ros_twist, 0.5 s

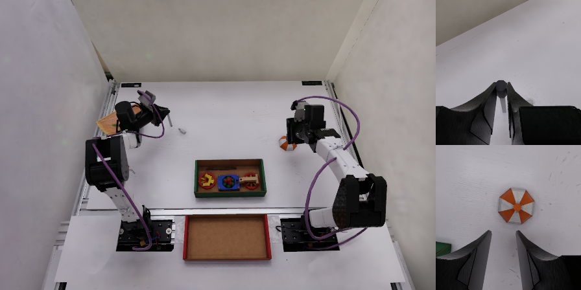R 354 -273 102, 67 13 -73, 16 -99 -3, 35. L 475 253 129, 74 -66 -12, -66 -75 1, 15. Camera -181 18 937, 51 1 -86, 0 -100 -1

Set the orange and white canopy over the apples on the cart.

right_twist: {linear: {x: -0.006, y: -0.004, z: -0.006}, angular: {x: -0.02, y: 0.05, z: -0.01}}
right_gripper: {position: 0.036}
left_twist: {linear: {x: 0.000, y: 0.000, z: 0.000}, angular: {x: 0.00, y: 0.00, z: 0.00}}
left_gripper: {position: 0.000}
